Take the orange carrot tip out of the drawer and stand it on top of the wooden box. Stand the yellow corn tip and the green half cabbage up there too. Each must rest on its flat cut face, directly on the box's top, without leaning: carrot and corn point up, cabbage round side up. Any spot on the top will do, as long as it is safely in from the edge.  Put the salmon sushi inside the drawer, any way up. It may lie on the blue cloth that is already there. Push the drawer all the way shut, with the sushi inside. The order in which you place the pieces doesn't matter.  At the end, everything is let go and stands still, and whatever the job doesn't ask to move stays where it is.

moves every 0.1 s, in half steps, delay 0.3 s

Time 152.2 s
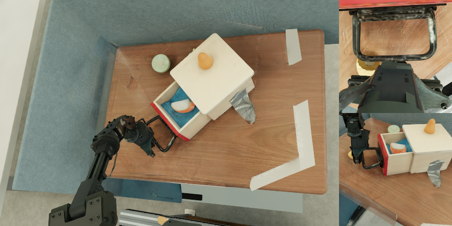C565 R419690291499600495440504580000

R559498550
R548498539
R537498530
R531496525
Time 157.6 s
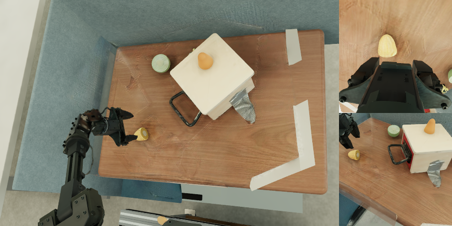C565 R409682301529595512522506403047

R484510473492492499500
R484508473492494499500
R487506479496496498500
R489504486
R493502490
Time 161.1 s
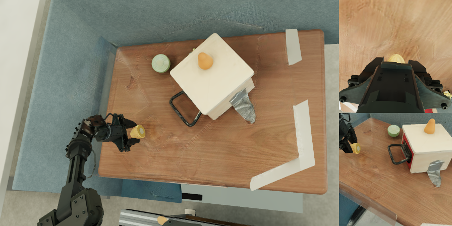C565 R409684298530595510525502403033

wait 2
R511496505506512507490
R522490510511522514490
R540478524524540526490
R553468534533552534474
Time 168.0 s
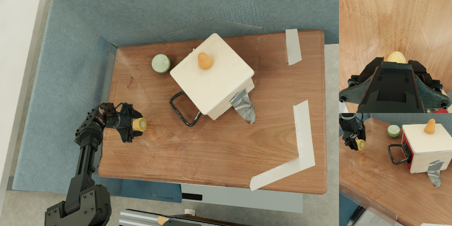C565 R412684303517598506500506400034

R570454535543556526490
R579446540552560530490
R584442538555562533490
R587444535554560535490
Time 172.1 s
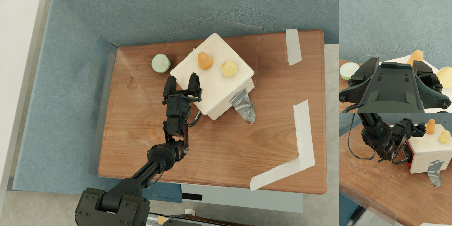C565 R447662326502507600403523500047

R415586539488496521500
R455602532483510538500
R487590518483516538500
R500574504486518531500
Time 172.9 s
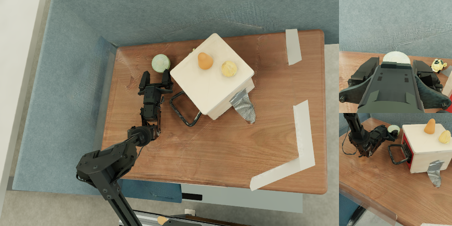C565 R423686340501512599400501501047

R500508509
R499506502
R496504500
R496502500
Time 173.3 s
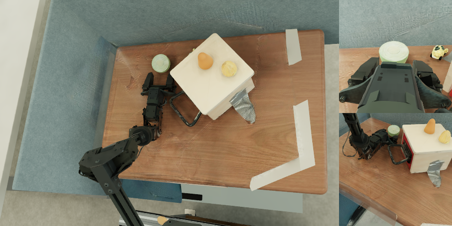C565 R424690340505514599400495505047

R496502500
R496500500
hold
hold
hold
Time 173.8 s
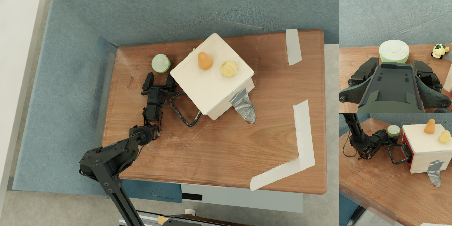C565 R424691340504515599400494505047

R497502507
R495504515
R499506517
R504508515
R505508513
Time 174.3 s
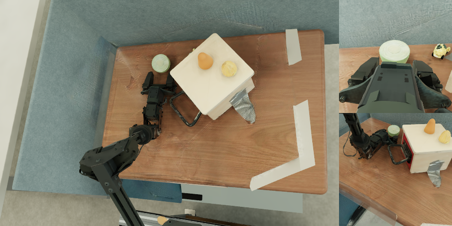C565 R424691341504515599400493506047

R501508513
R504506511
R505506509
R505504509
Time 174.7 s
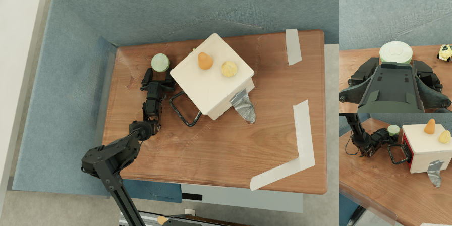C565 R423691344504515599400492505047

R507504508
R505504504499500497495
R506502501499502497495
R507504499499502497492
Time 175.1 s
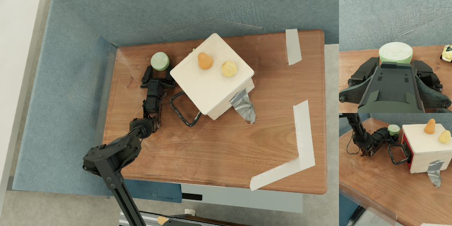C565 R423692346504515599401491505047

R504502500499500497492
R504502500499500497492
R504504500499500497492
R504502500498500499492
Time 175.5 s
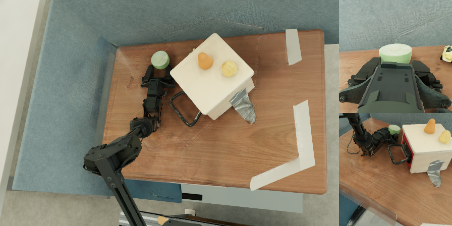C565 R423692347504515599401491505041

R502500501500500500492
R498500499500500500492
R498500499500500500492
R500502500500500500492
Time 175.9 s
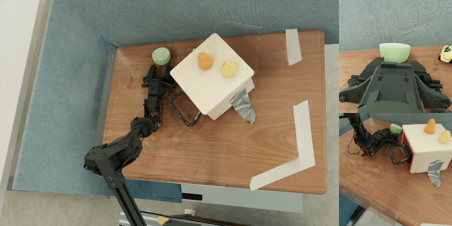C565 R424692347505515599400492506032

R498500499500500500492
R500500500500500500492
R498500499500500500492
R498500499500500500493
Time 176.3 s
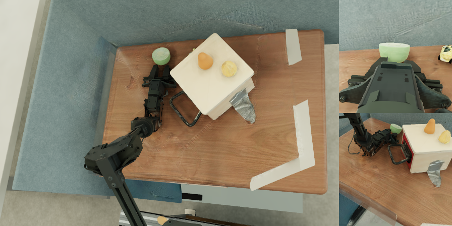C565 R424692347505515599400492506021

R498500499500498500495
R500500500500500500495
R500500500500500500495
hold
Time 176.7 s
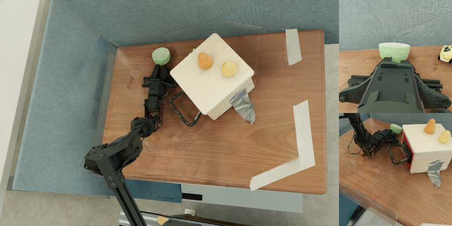C565 R424692347505515599400492506009

hold
hold
hold
R500474500
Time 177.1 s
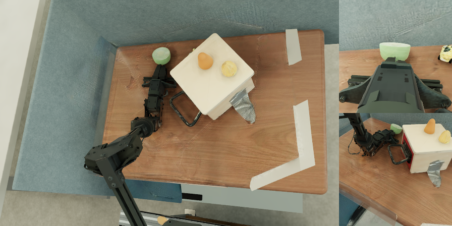C565 R424692347505515599400492506000

R500448500
R502446501
R500442500
R502468496
R503486497
R502496496
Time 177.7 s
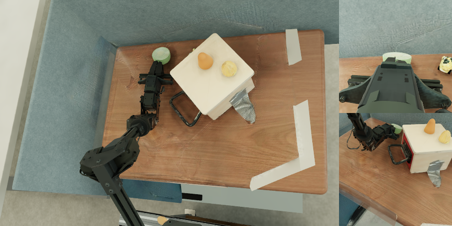C565 R423686347504516599400493505000

R502500496
R503498497
R503496497
hold
hold
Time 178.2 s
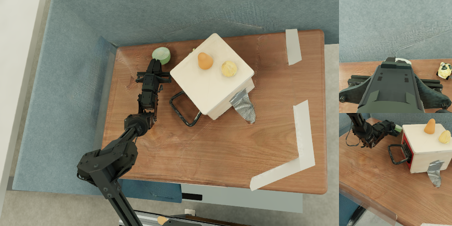C565 R423683347504515599400492505000

hold
hold
R492506488489500500540
R484514477478500499540
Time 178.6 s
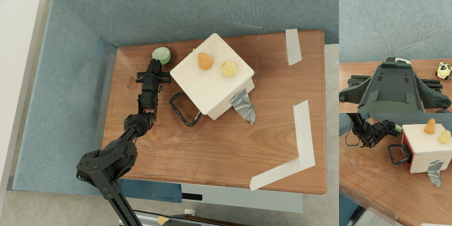C565 R423683347504515599400493505000

R490514489474500504537
R501516503474500510517
R501520513483500508506
R502524521495500502500
R503514519
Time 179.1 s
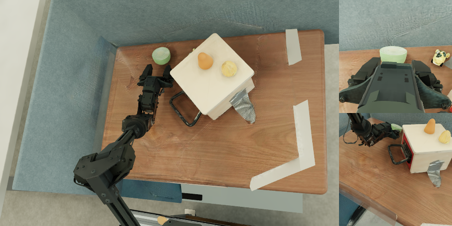C565 R424687344505533594401493508045

R503510508
R500504504
R498500504
R498500504
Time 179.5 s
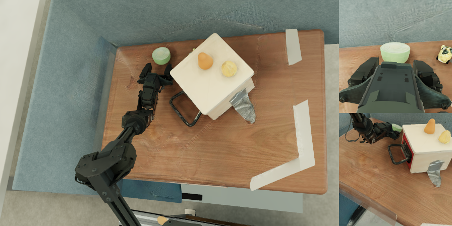C565 R424689346504537593401491508048

R498502504
R498500504
hold
hold
hold
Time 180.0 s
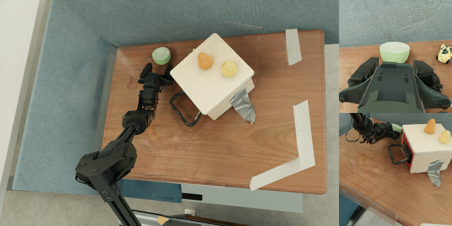C565 R424689346504537593401491508048

hold
R500502509
R501506518
R502506521
R503506517
R505506513
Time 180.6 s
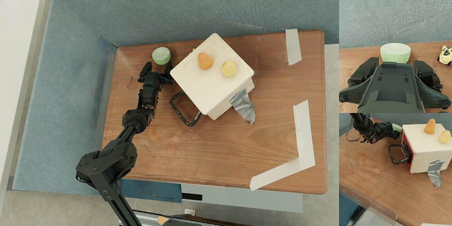C565 R423689347504536593401490508048

R503506512
R502506510
R502506510
R503502508
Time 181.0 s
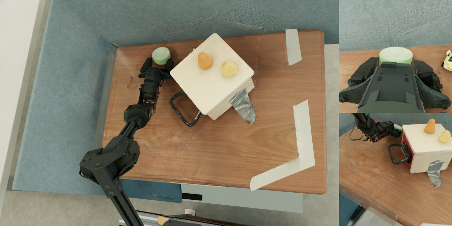C565 R423690351504536593401491508048

R504504506
R505504504
R504502502
R503502499
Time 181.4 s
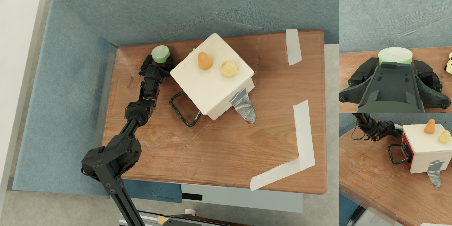C565 R423690353504536593401491507048

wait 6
R501502498498500499495
R501502498500500500495
R500500500500500500492
R500500500500500500495
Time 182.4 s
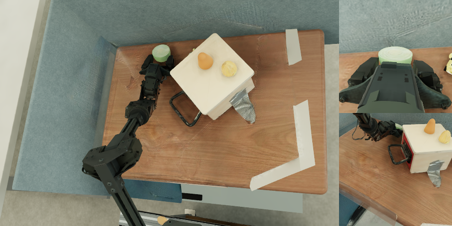C565 R424691353504536593401491508048

R498500499500500500495
R498500499500500500506
hold
hold
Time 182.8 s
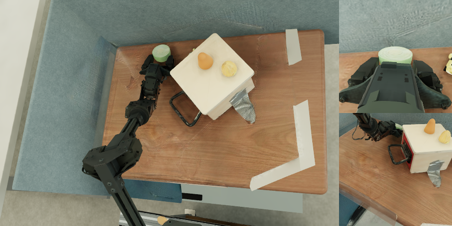C565 R424691353504536593401491508047

hold
R501478498
R502454495
R501446498
R503446499
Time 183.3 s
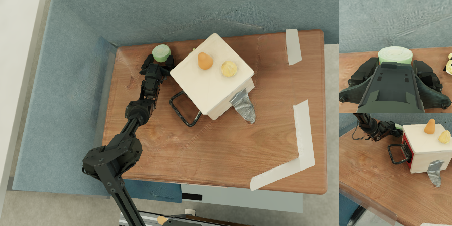C565 R424691353504537593401491508047

R503466499
R501486498
hold
hold
